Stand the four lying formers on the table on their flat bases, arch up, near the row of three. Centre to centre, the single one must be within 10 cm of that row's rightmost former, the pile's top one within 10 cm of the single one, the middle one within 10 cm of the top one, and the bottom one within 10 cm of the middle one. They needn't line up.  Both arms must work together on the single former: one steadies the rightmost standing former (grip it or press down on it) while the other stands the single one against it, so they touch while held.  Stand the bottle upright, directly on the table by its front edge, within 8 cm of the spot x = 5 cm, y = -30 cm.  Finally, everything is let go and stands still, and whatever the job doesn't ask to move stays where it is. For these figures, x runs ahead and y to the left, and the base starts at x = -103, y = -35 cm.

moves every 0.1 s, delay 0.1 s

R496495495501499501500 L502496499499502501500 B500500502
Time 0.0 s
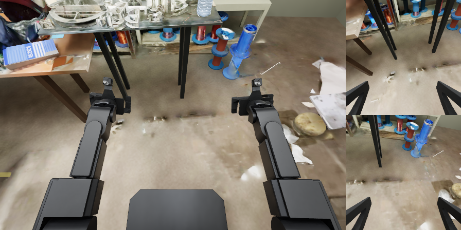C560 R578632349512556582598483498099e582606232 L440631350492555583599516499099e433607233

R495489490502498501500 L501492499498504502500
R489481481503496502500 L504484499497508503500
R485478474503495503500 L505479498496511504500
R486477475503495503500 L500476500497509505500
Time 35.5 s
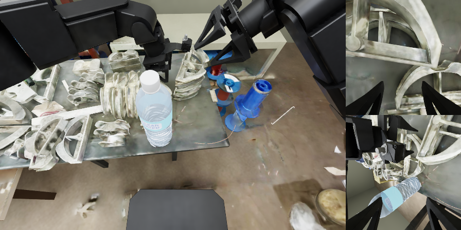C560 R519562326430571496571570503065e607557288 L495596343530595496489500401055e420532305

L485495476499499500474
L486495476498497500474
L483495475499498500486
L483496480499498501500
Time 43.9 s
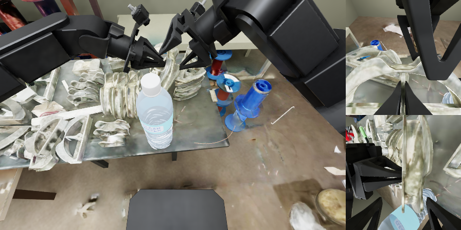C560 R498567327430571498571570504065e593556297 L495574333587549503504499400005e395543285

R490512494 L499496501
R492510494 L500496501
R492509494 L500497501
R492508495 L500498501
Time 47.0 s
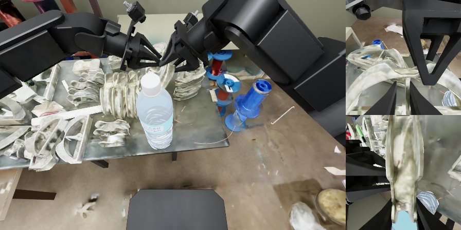C560 R495572326430572497571570503030e591558297 L493573334587548504505499400017e394542284

R499496500
R499497500
R499497500 L494497499
R499498500 L487493498
R499499500501500497490 L474487500498498501500
R499501502501501494490 L462483502497496502500
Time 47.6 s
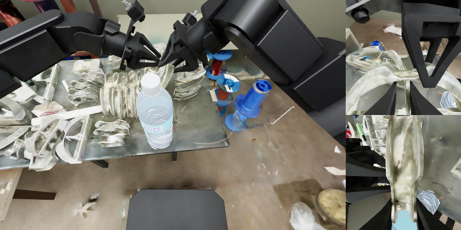C560 R495571325430571496571570503030e590558298 L493571333588547502503497400018e394541284

R497499505502500488490 L461490506493493503482
R494494508504499484490 L469499507488491503482
R492491513505499481490 L478508505485490504493
R493494514505501480490 L478511506483489505500
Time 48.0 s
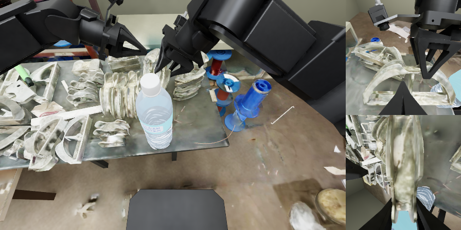C560 R492572322443582493582557506030e585549303 L483566334588548502511485402000e389536280

R495497515505501479490 L476509506483489505500
R495498514504501479490 L477508507484489504500
R495496516505501479490 L477509507484489504500
R495495516506501480490 L477509507483488504500
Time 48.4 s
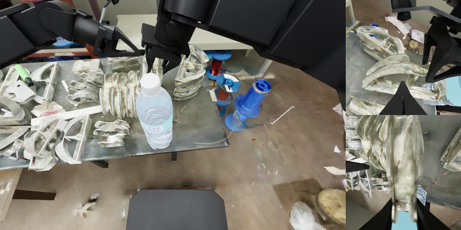C560 R488573323472596494595529511030e569529312 L477568336585552501526460412000e387533279

R496494517506502480490 L478510507484488505500
R496495516505502481490 L480511506484489504500e495500494
R498495516505503485490 L485515505484490503500e498503496
R500495515504504489490e476466496 L488520505484489503500
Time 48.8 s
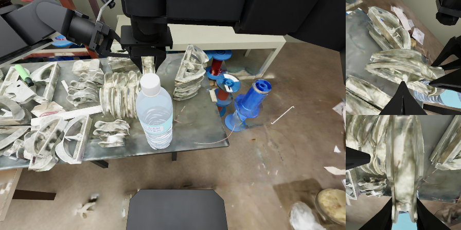C560 R484572324496600498599504516030e555513313 L473571339582557501540443428000e386532278

R504496514503504494490e489476497 L491524504483489503500
R504492518505504498490 L494523502484491503500
R504492516503504500490 L495521500488494503500
R505494513503504500490 L499518500491496501500e504512501
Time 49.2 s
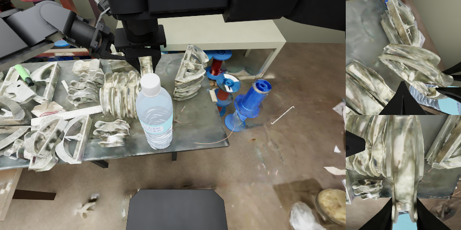C560 R484572324501600498599499515030e550507313 L470576341580559501550433445000e387533278

R505494514503504500490 L500516500491496501500e504514501
R504494512502503500490 L500515501492496500500
R504494511502503500490 L500510501493496500500
R503496507 L499509501494497500500
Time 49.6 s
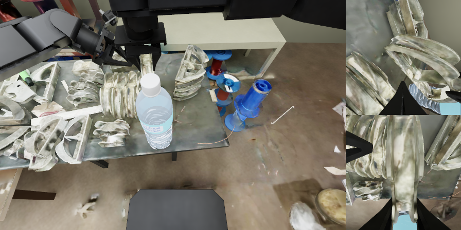C560 R484571326501600499599499513030e550507313 L470581341579561499554428457000e388536279

R502499504 L499510500494498501500
R502500503 L499512501493496501500
R502500502 L499510500495498500500e502512499
R502500502 L500507499e501511498
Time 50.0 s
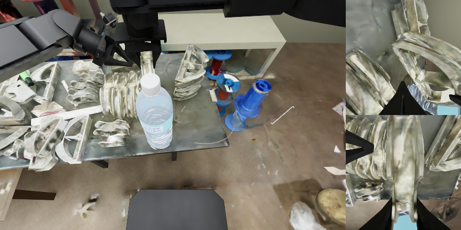C560 R485571326501600500599499513030e550506313 L470583341579561497556426463000e389537280

L500507500
L499504500
L498505499
L499505499
L499504499
L499503499
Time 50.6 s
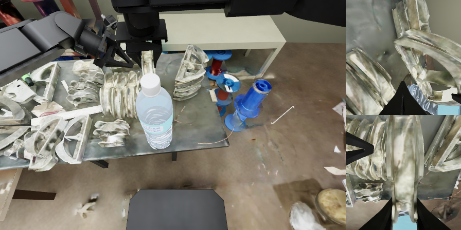C560 R485571327501600500599499512030e550506313 L470584342579561497556425464000e389539279

L500502499
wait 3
R499505499 L500502500
R499510499 L500503500
R497523498 L499507500
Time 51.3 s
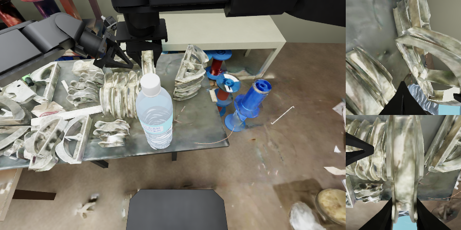C560 R485571328501600502599499512030e550508313 L470585342579561497556425464000e389539279

R496534496 L499509500
R494544492497500500490 L499510500e501513496
R494543492 L499510500e501514496
R493528492 L502504500
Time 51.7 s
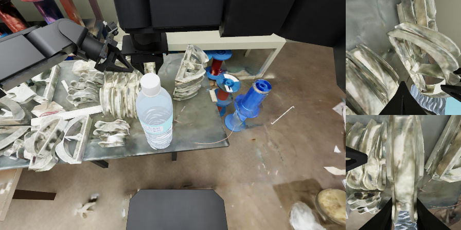C560 R485583329501600502599499510030e550516313 L469589341579561496556425464000e389542279

R490523491 L499503502
R488521493 L499502502
R488519492 L499503502
R487517489497498500490 L500505500
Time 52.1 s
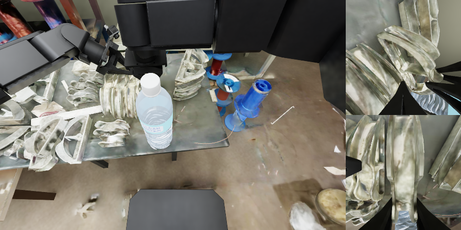C560 R484590329501600502600499510030e548522313 L469591341579561496556425465000e390544278

R485513491 L499506501
R486510492 L499505500e501509497
R487509492 L499505501e501509497
R489510491 L500505501
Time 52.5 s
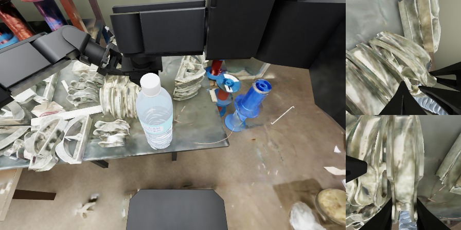C560 R481593328501600501599499511030e545524313 L469591341580560496555425463000e390545278

R488509491 L499504502
R489510490 L498504501
R490511491 L498504502
R492510491e492503499 L498504501
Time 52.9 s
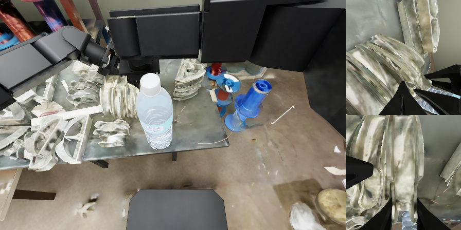C560 R479595328501600501599499510030e544525312 L470591341580560496555425463000e390547278

R492509491e493501499 L498504501
R493507491 L498504501
R493504492 L498504501
R493504492 L498504501
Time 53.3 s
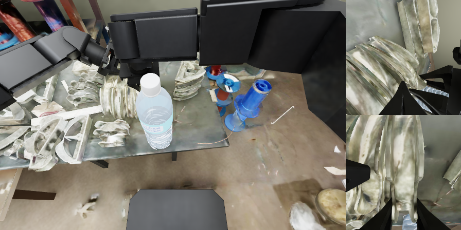C560 R479597328501600501599499510030e543526312 L470591341580560496555425463000e390547278

R493504492 L498504501
R493504492 L498504501
R493503492 L498504501
R493504492 L498504501
R494504492 L498504501
R494504492 L498504501
R494503492 L498504501
R494502493 L498504501
R494502494 L498504501
R494502493 L498504501
R494502494 L498504501
R495502493 L498504501
R495502494 L498504501
R495502494 L498504501
R495502494 L498504501
R495502494 L498504501
R495502494 L498504501
R495502494 L498504501
R496502494 L498504501
R496503494 L498505501
R496504494 L498507502
R496505494 L498508501
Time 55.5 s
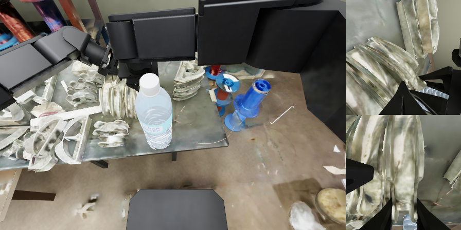C560 R478597328501600501599498510030e542526312 L470591341580560496554425462000e390547278

R496506494 L497510501
R496506494 L495510502
R496505494 L495510501499498502500
R496505494 L495509502499497502500
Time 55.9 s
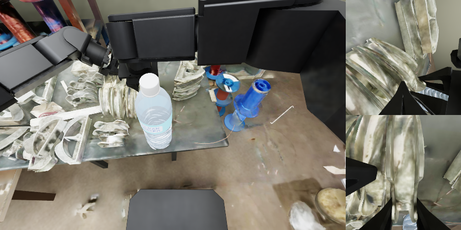C560 R478597328501600501599498511030e542526312 L470591341580560496554425461000e391547278

R496505494 L495509501499498502500
R496505494 L495509501498498502500
R496505494 L495510501498497502500
R496505494 L495509501498497502500
R496505494 L495509501499498502500
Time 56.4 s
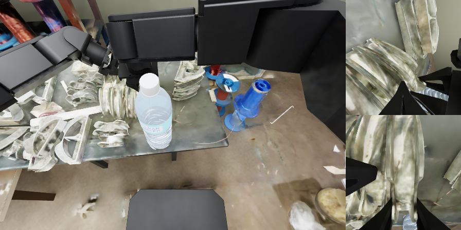C560 R478597328501600501599498511030e542526312 L470591341580560496554425461000e391547278

R496505494 L495510501
R496506494 L495510501
R496505494 L495510501498498501500
R496505494 L495510501498498501500
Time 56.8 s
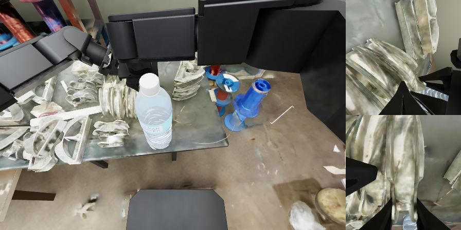C560 R478597328501600501599498511030e542526312 L470591341580560496554426461000e391547278

R496505494 L495510501498497501500
R499503497 L495510501498497502500
R502500500 L495509501498497502500
R502500500499499501514 L495509501498498501500
R502501500500499501512 L495510501498498501500
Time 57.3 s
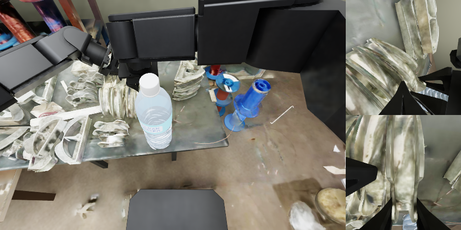C560 R478597328501600501599499511030e542526312 L470591341580560496554426461000e391547278

R502502499500499500510 L495510501498498501500
R502501499 L496510501498498502500
R502501499 L496510500498498502500
R502502498 L496509500498498501500
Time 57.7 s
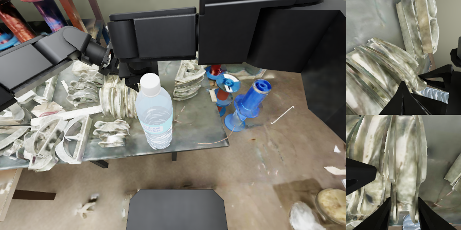C560 R478597328501600501599499512038e542526312 L470591341580560497554426461000e391547278

R502501499 L496509500498498501500
R502492499 L496507500498498502500
R502484499 L495505500498498502500
R510471500500501504500 L493491502
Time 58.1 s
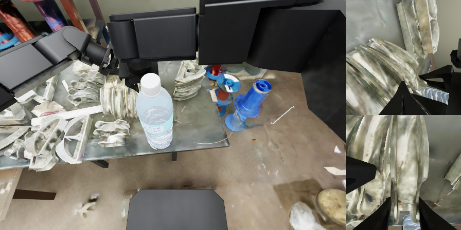C560 R478596327501600500599499512039e545524313 L470591341580560497555426462000e391547278

R518460505501502507500 L491478503499499502500
R530464508500503510527 L494471505503503502530
R534471509500504511527 L498467507506506501530e499490504
R534478504499503511516 L499469508506506502524e501490505
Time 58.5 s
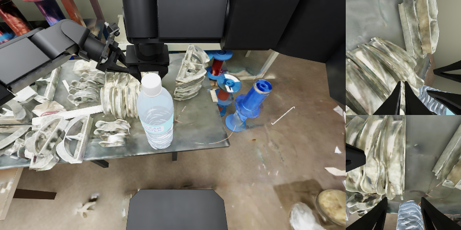C560 R486585328493600501599507510057e555521313 L469588342578563495557427463015e391545279

R521486502500502507500 L501478506504503500505
R521489501499502508500 L508481505506506501500
R524487500499502510500 L513484504508510503500
R537485503499504512500 L516483507508512503500
